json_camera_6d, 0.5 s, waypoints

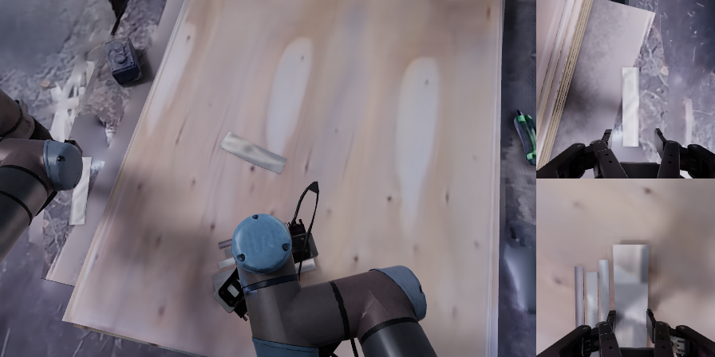R -9 185 771, -1 34 94, 27 91 -33, 44. L -470 -33 872, 0 34 94, -100 4 -1, 61. Camera 907, 0 -34 -94
{"right": {"position": [-0.009, 0.185, 0.771], "rotation": [0.963, -0.251, 0.097, 0.269, 0.906, -0.326], "gripper": 0.044}, "left": {"position": [-0.470, -0.033, 0.872], "rotation": [0.044, 0.940, -0.338, -0.999, 0.042, -0.014], "gripper": 0.061}}

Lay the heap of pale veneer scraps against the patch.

{"right": {"position": [-0.010, 0.185, 0.782], "rotation": [0.963, -0.251, 0.096, 0.269, 0.907, -0.324], "gripper": 0.004}, "left": {"position": [-0.470, -0.033, 0.872], "rotation": [0.045, 0.940, -0.338, -0.999, 0.043, -0.015], "gripper": 0.062}}
